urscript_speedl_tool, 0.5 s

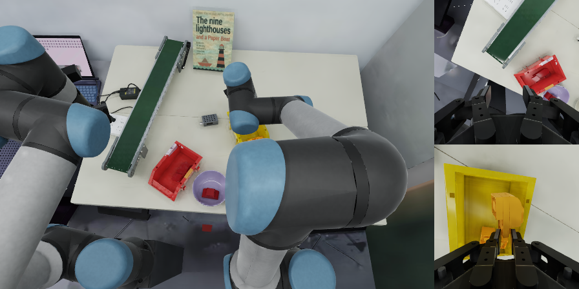R 144 829 466, 31 95 1, 86 -28 43, 15. L -316 592 296, 5 100 -5, 91 -3 42, 48. Camera 931, 1 91 41, 100 -1 0

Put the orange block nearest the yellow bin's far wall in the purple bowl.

speedl(in_tool([-0.006, 0.016, -0.056, 0.00, 0.00, 0.00]), a=5) # right
rq_move(255) # right
speedl(in_tool([0.000, 0.000, 0.000, 0.00, 0.00, 0.00]), a=5) # left
rq_move(112) # left
